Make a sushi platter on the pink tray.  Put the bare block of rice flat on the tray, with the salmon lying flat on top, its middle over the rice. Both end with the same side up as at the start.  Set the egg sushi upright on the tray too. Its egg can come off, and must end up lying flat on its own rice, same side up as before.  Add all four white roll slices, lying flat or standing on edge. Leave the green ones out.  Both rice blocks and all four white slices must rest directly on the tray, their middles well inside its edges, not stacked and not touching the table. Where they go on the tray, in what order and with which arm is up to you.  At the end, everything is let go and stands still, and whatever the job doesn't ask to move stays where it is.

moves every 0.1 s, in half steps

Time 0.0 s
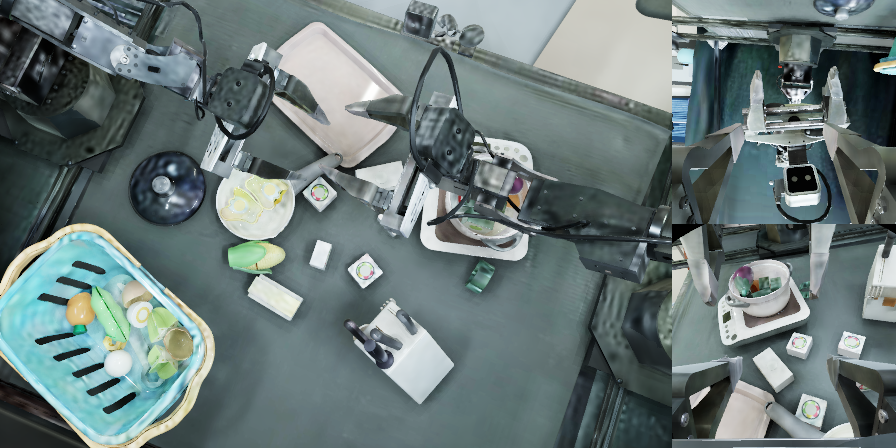C579 R495646297581553473541484590065 L500634297411521540461506408065

R489494504496502501500
R476490505493504503500
R446472516483504506500 L499502498499500496500
R424460525478506510500 L496506495496500495500
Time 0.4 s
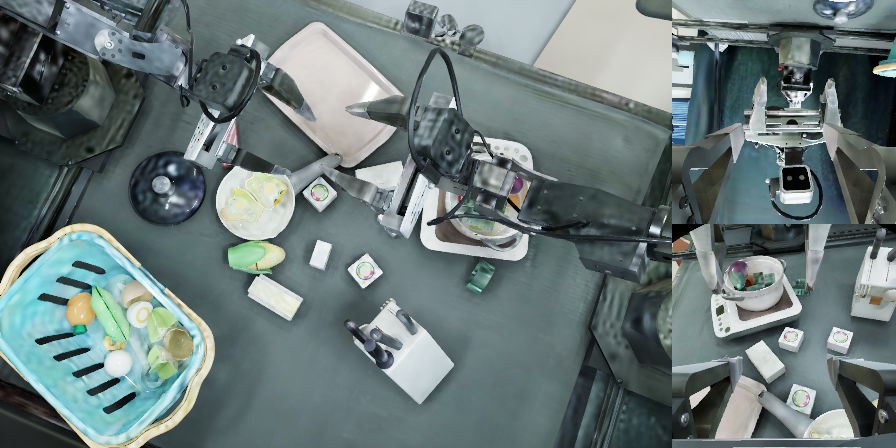C579 R489644299578553467543493590065 L500635297411523540461506408065

R396448535484504515500 L491508486493498488493
R377442543490504519500 L484510480489496483493
R368444546503500520500 L474512471484494474500
R367448549512494521500 L470514466480494469500
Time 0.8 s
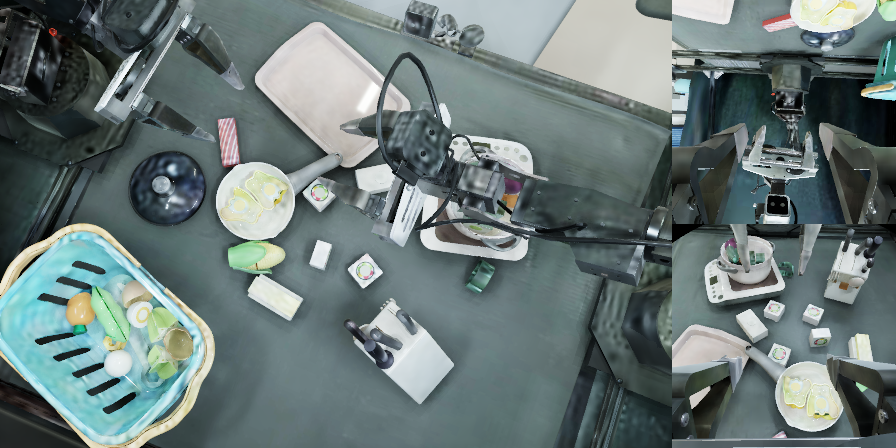C579 R467635306571561464542505591065 L498640294415539535463503407059

R382448543517492517500 L465524458475494458500
R398446537518492513500 L463530452473494452500
R428458525514496508500 L461532448473494446500
R453468516512500504500 L460532447472494444500
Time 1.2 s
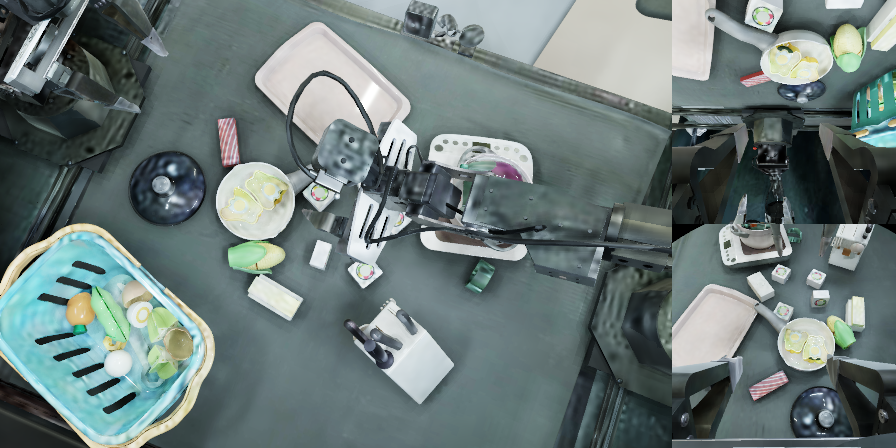C579 R451629311567569472537502593065 L494647287429566525466500406059

R480478510506500500500 L460532445473496442500
R496484500 L462530446475498439500
R504488500 L462528446477498440500
R504488499 L462524446479496444500
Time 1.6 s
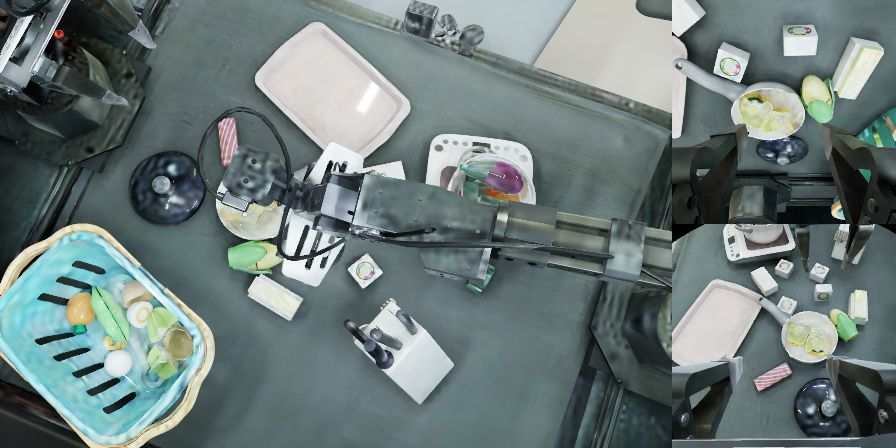C579 R448628313566570474536500593065 L488656278461591512466498406059

R506488498 L466520451484498453500
R506490498 L471514458486498458500
R506488498 L474506465490498469500
R506490498 L479498472494498479500
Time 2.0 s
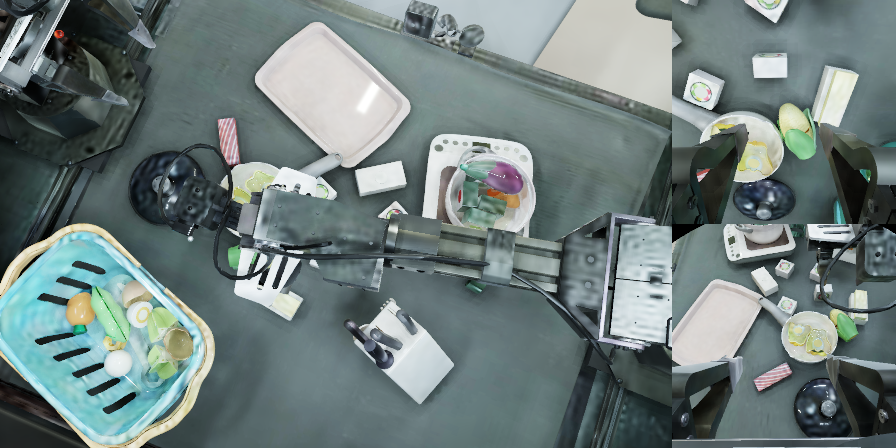C579 R448628313566570474536500593065 L483664269492600502467499406059

R506490498 L482500481497500486500
R506490498 L487508488496500491500
R506490498 L489510494498500494500
R506490498 L490508497
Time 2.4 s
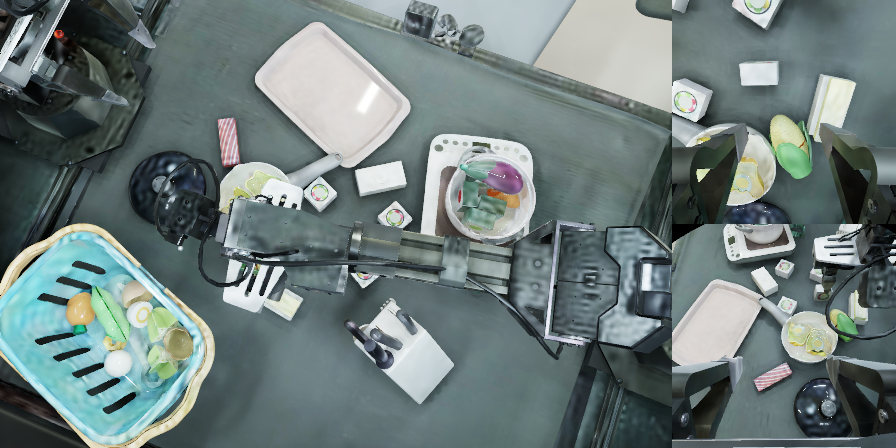C579 R448628313566570474536500593065 L482670268502600500466501406059

R506490498 L490494497
R505490496 L490482497
R505490496 L492478497
R506490498 L492476497
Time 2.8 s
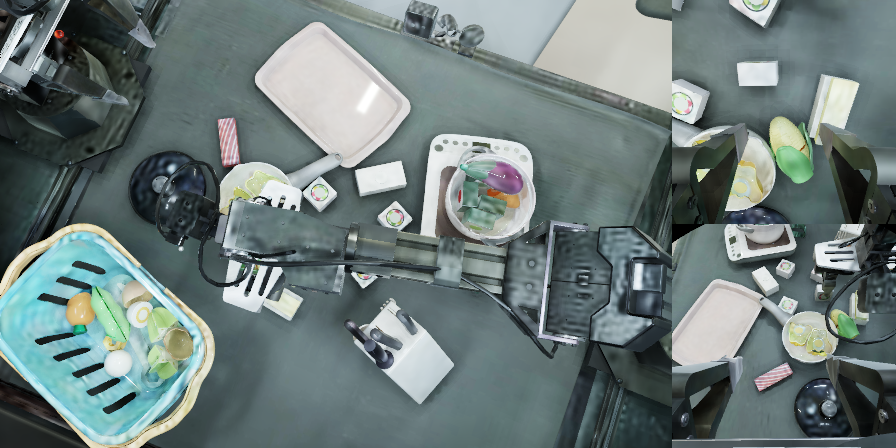C579 R448628313566570475536500593065 L482671268502600500466501406059

R505488496 L492476497
R505488496 L492476497
R505490496 L492476497
R505490496 L494478496
R505490496 L494478496
R506490498 L493478498
R505490496 L493478498
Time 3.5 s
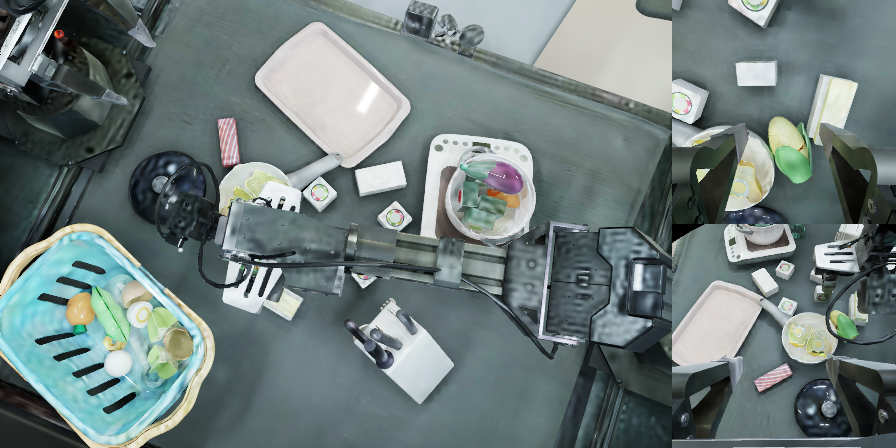C579 R448627313567570474536500593065 L482671267502600500466501406059

R504492499 L494478500
R504494499 L493478498
R504494499 L493478498
R504494499 L494478500
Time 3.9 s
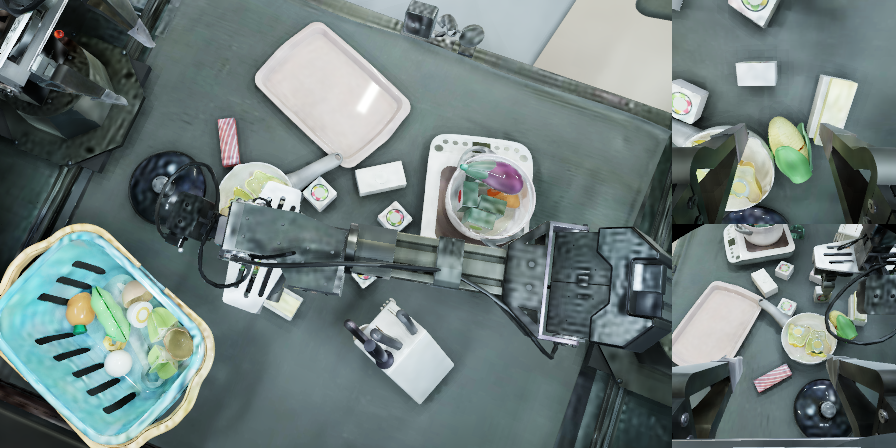C579 R448627313567570474536500593065 L482671267502600500466501406059

R504494499 L493478498
R504494499 L493478498
R504494499 L493478498
R503494497 L494478500
R504494499 L493478498
R504494499 L494478500
R504494499 L495480498
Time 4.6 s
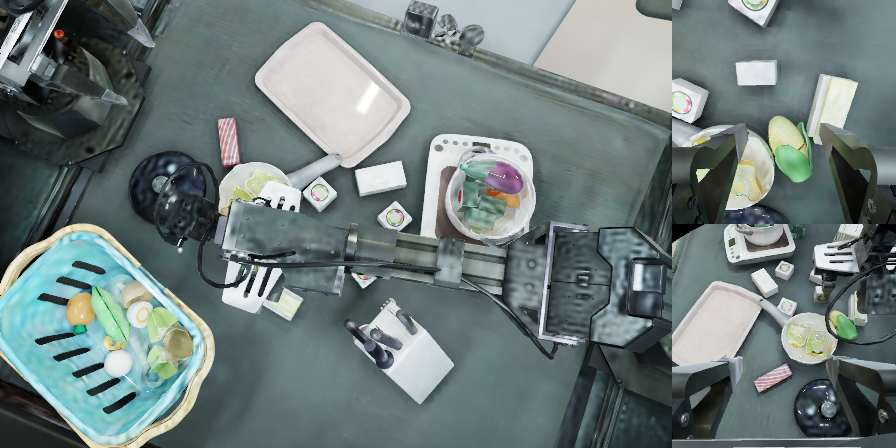C579 R448627313567570474536500593065 L482671267502600500466501406059

R504494499 L496480500
R504494499 L496480500
R504494499 L495480498
R503494497 L496480500
R503494497 L496480500
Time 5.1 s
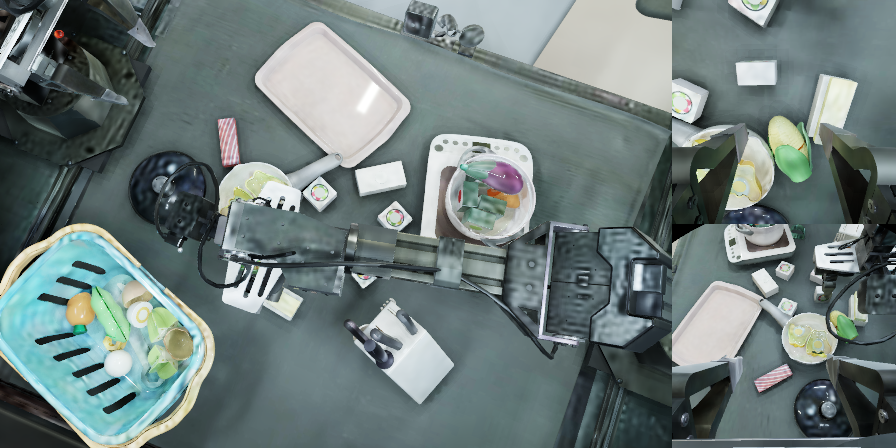C579 R448627313567570474536500593065 L482671267502600500466501406059

R504494499 L496480500
R504494499 L495480498
R504494499 L496480500
R504494499 L496480500
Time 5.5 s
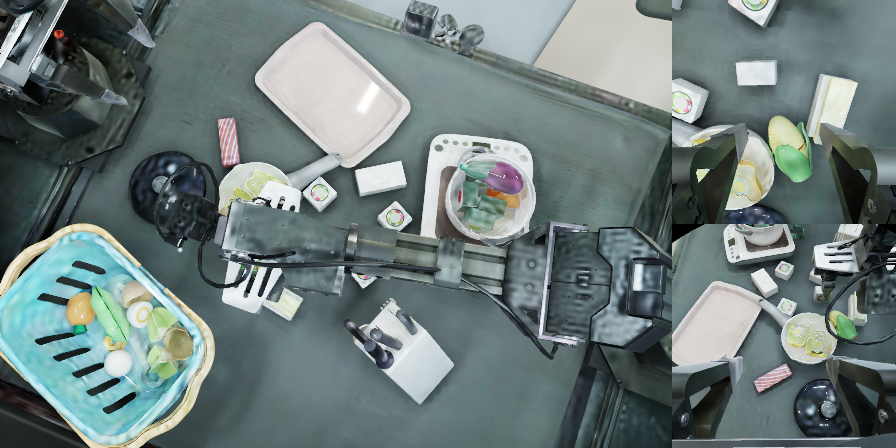C579 R448627313567570474536500593065 L482671267502600500466501406059

R504494499 L496480500
R504494499 L496480500
R504494499 L496480500
R504494499 L496480500
R504494499 L496480500
R504494499 L496480500
R503494497 L496472500
R504494499 L496462500
R504494499 L505454502501498508500
R504494499 L517452504503498514500
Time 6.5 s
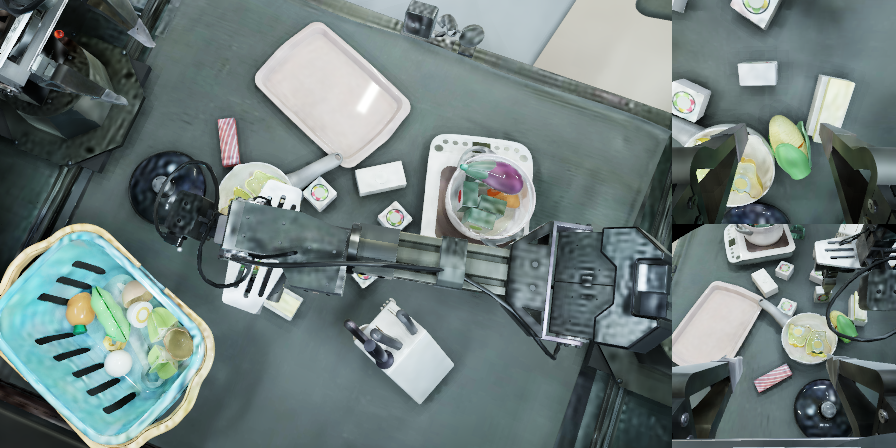C579 R448627313567570474536500593065 L482670267502600500466501406059

R504494499 L540458508507498523500
R504494499 L557470515510498531500
R504494499 L556498517509498529500
R503494497 L549520522509500524500
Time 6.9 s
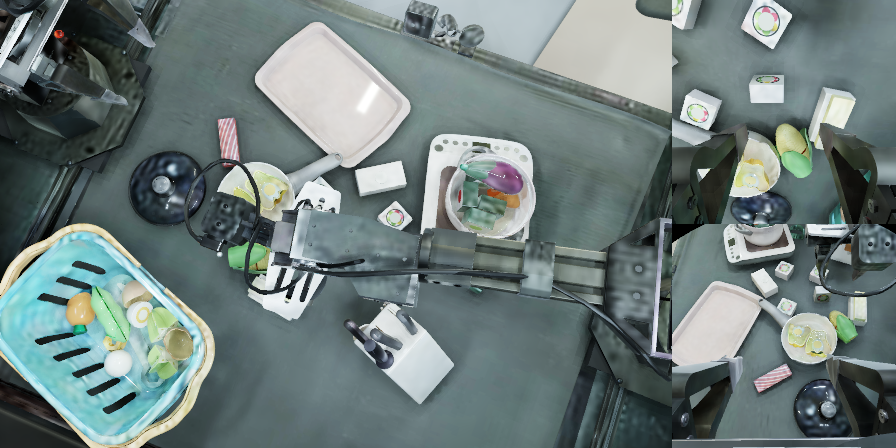C579 R448627313567570474536500593065 L491668267486599504468499405059

R503494497 L533546519506500515500
R503496497 L516554515503500507500
R504496499 L509556512
R504496499 L506558511
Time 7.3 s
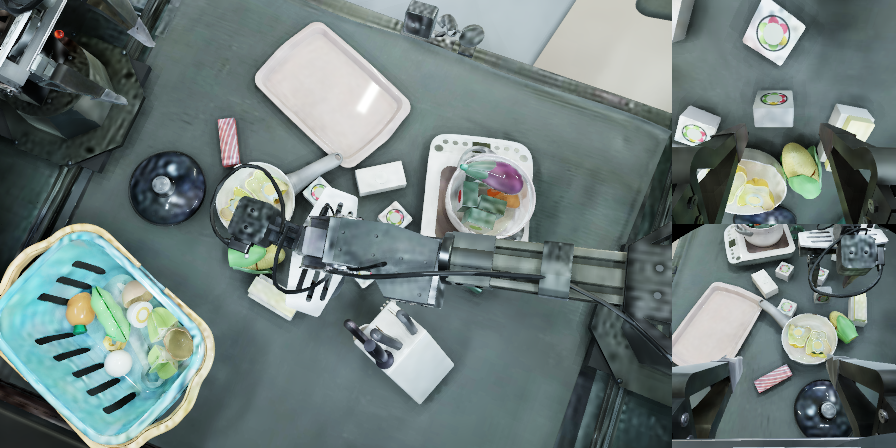C579 R448627313567570474536500593065 L493677268481598506468499405059

R504496499 L506556511
R504496499 L506544511
L506528511
R504496499 L508518510
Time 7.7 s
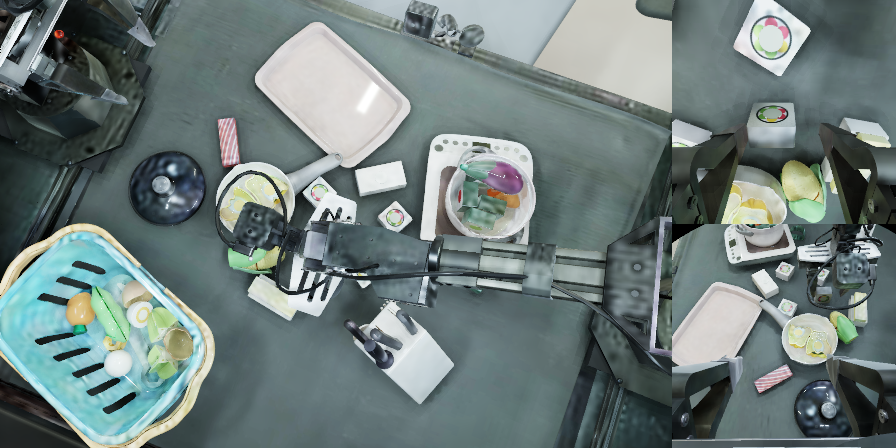C579 R448627313567570474536500593065 L492683268481598506468499405059

L508510510
R504496499 L508508510
R502498499 L508506510
R504496499 L508506510
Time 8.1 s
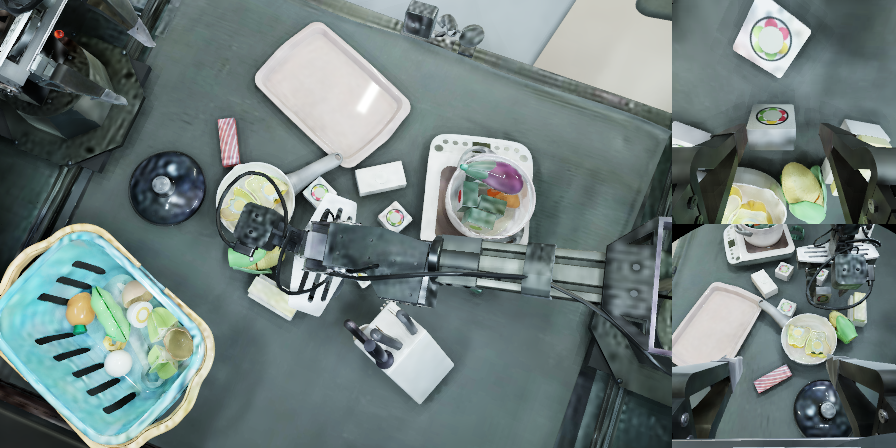C579 R448627313567570474536500593065 L493683268481598506468499405059

L508506510
L506506511
L506506511
L505506509
L505506507
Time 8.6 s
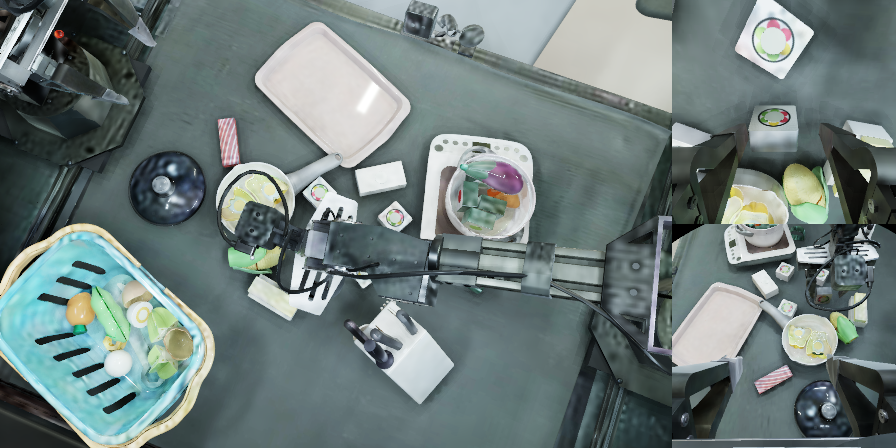C579 R448627313567570474536500593065 L493683269481598506468499405059

L505506507
L504502505
L501500504
hold
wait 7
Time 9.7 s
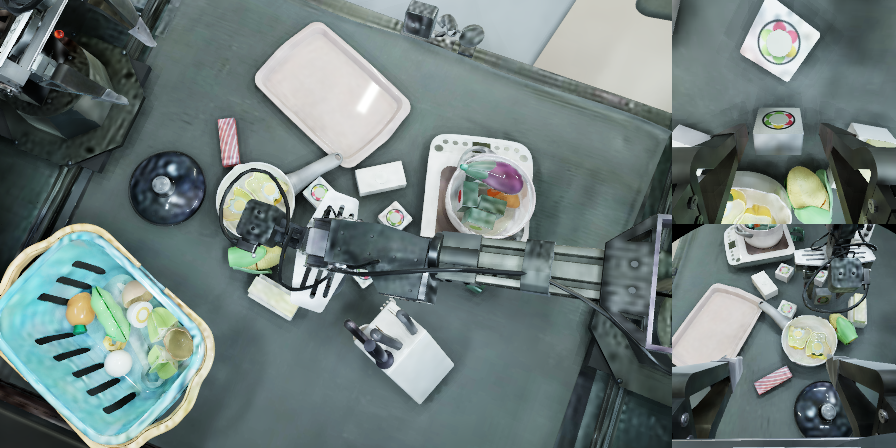C579 R448626313567570474536500593065 L493684269481598506468500405059

L501500502500500500460
L500500500500500500460
L500500500500500500460
L500500500500500500465
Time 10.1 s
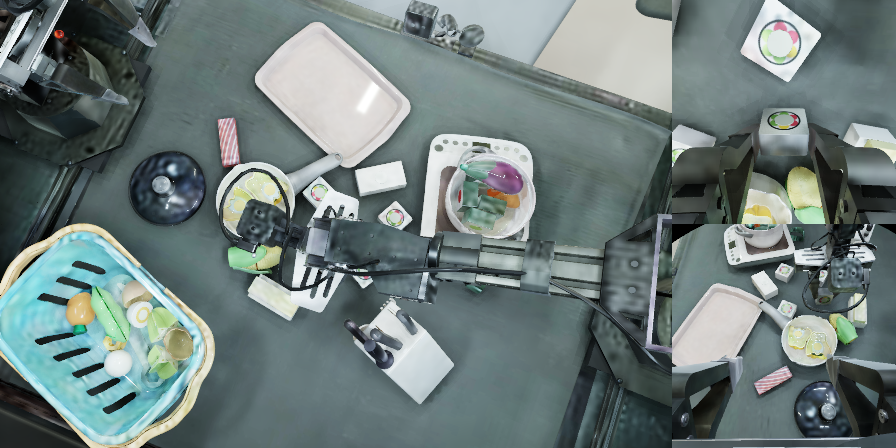C579 R448626313567570474536500593065 L493684269481598506468500405036

L500500500500500500465
L500500500500500500465
L500484500
L500470500
L500438504
L493404509501502504490
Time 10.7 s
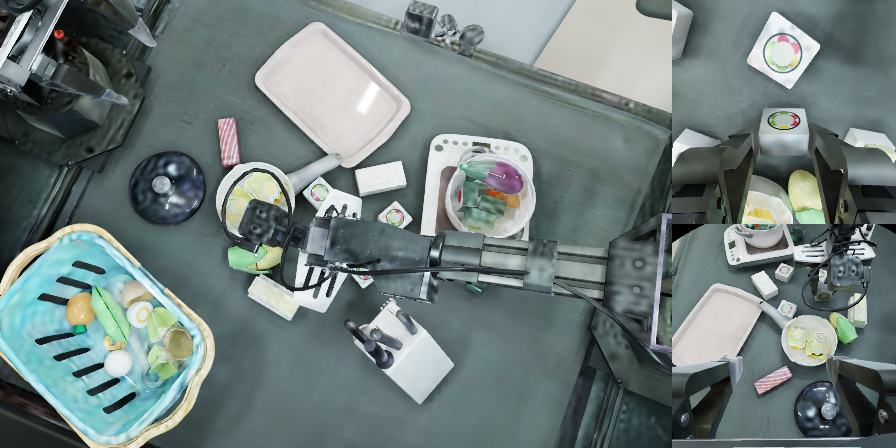C579 R448626313567570474536500593065 L495681269485599505468500405036

L488388537501508508490
L489392560501514508490
L492422604501526508490
L494446635503532507490
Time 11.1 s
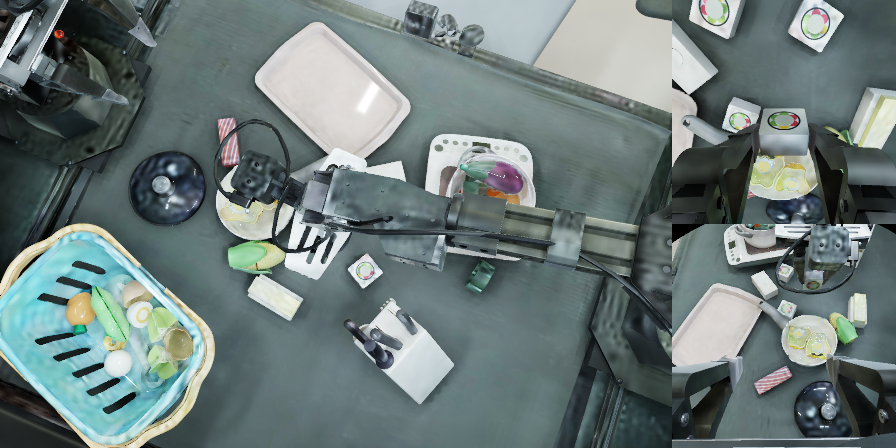C579 R448626313567570474536500593065 L495668282484598507459500409036

L497468655502538506490
L500486663501540502490
L498488657501538502490
L497488651501536504490
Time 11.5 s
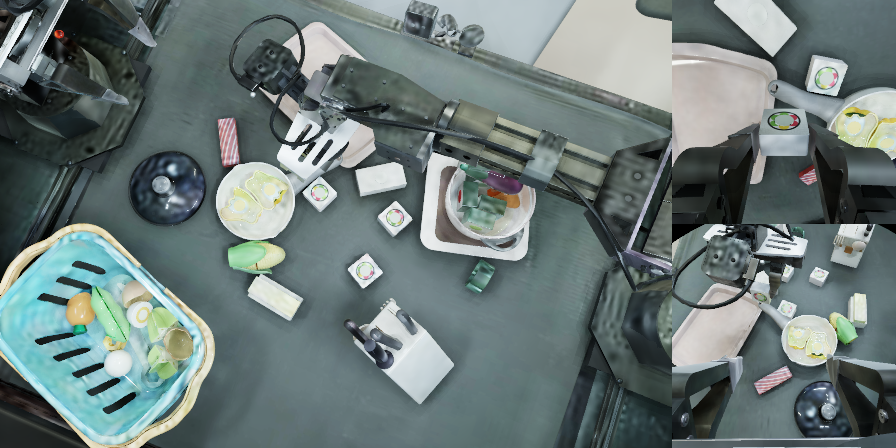C579 R448626313567570474536500593065 L496667310486598511439500420036

L497500621501530504490
L496512596501524504490
L493532554501514504490
L488542524501506504490
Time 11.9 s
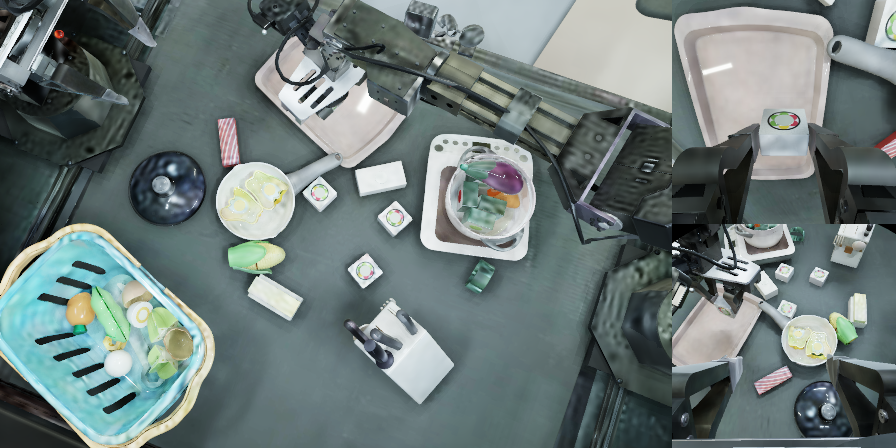C579 R448626313567570474536500593065 L497671325488598513430500429036

L488542507
L492546501
L493538498
L494530496
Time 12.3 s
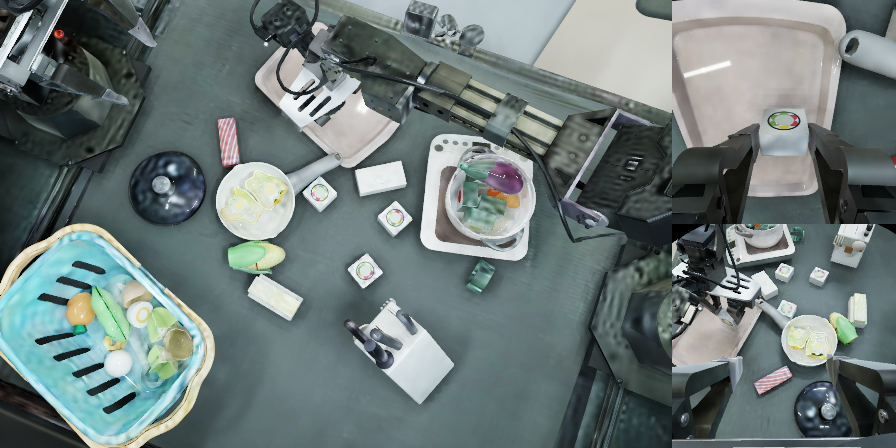C579 R448626313567570474536500593065 L496680326487598513430500429036

L494516496
L495506498
L495498498
L495496498
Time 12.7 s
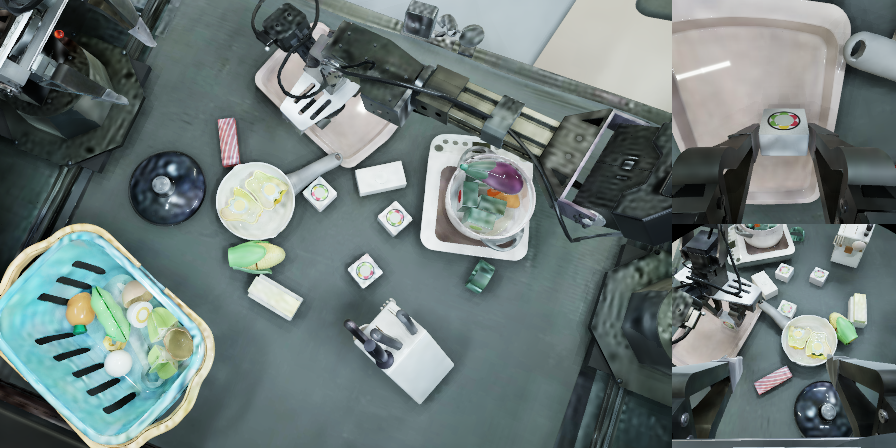C579 R448626313567570474536500593065 L496683326487598513430500429036

L495494498
L495494498
L495494498
L495494498
L495494498
L495494498
L495494498
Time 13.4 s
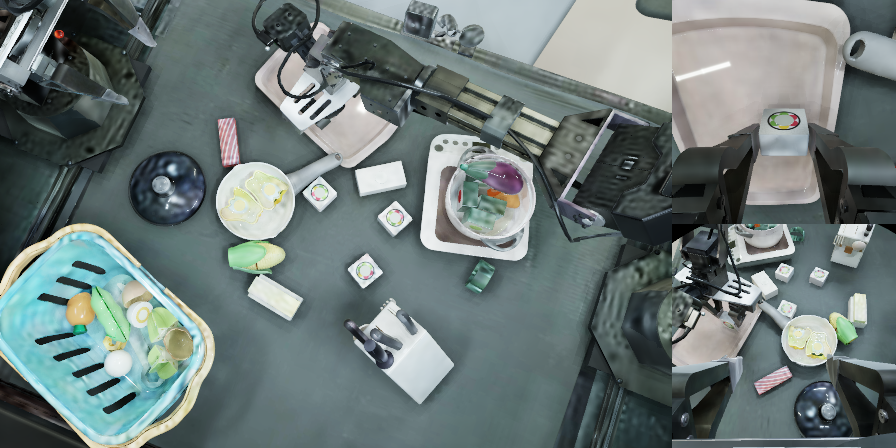C579 R448626313567570474536500593065 L496683326487598513429500429036

L495494498
L497494497
L497494497
L497496497
L497494497
L497494497501500502514
L497494497501500502511
L497496497500500500509
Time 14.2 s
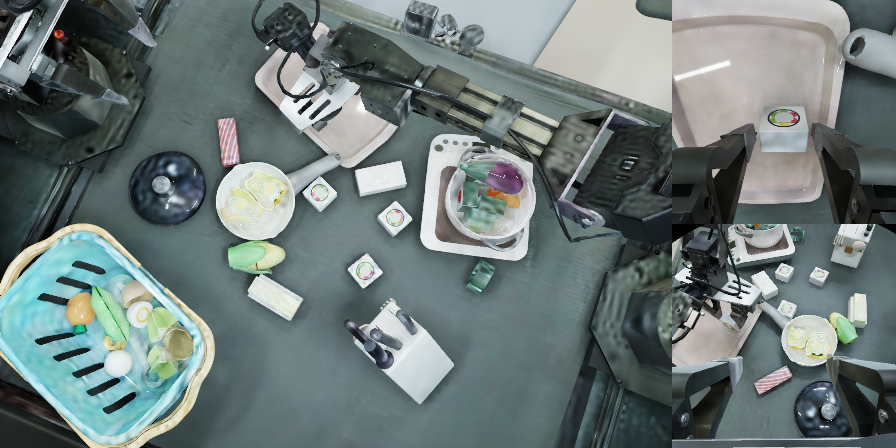C579 R448626313567570474536500593065 L496683326486598514429500430046

L499496496
L499496496
L497494497
L495478498
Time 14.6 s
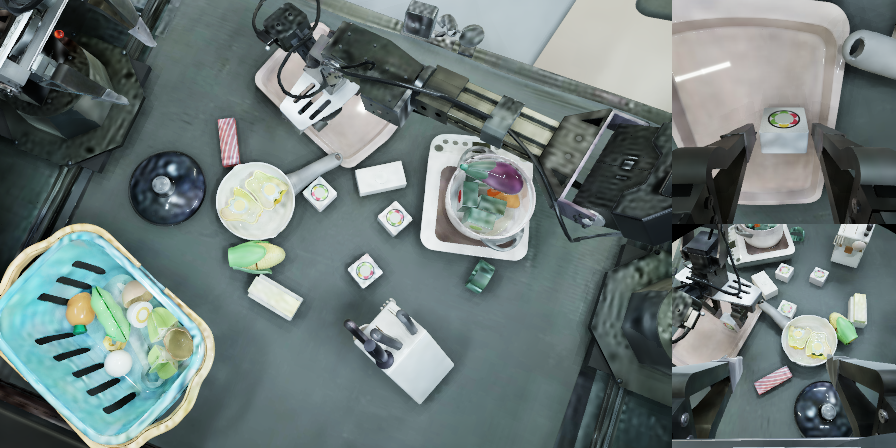C579 R448626313567570474536500593065 L496683326486598513429500430046

L497462499
L495436493
L495412491
L498416462501502502506
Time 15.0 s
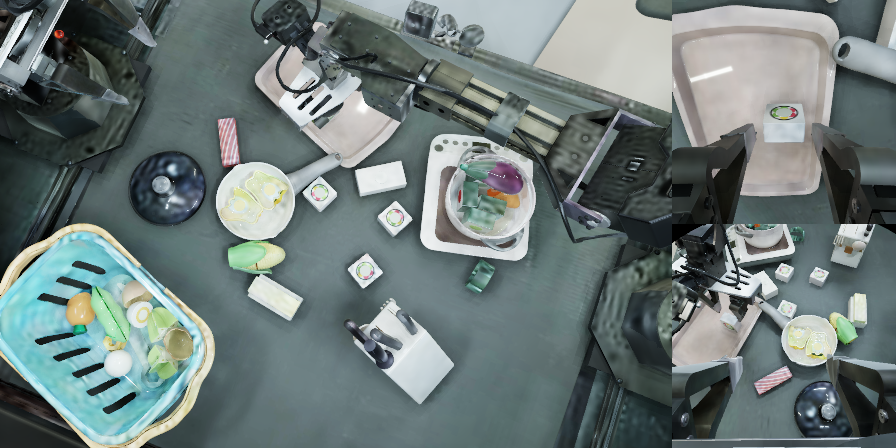C579 R448626313567570474536500593065 L497678325489599512428500430046

L507434433498502501506
L517460387494504496510
L526478355490506491507
L532484336489506489500
